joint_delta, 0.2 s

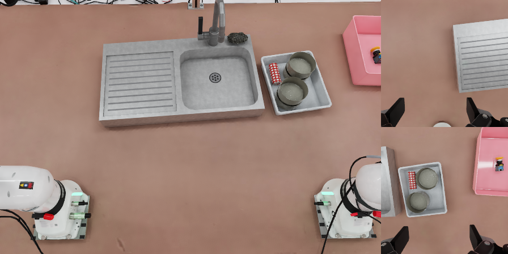R joints -3 -8 -2 -99 2 91 -7, 509 -563 487, 1 4 -100, 4 -100 -3, 89. L joints -2 -7 -2 -94 0 85 -1, 501 505 509, -2 -1 -100, -4 -100 1, 89. Camera -99 33 1037, 36 1 -93, 0 -100 -1

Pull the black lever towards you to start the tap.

R500494498487505510485460 L497498498491495512505460
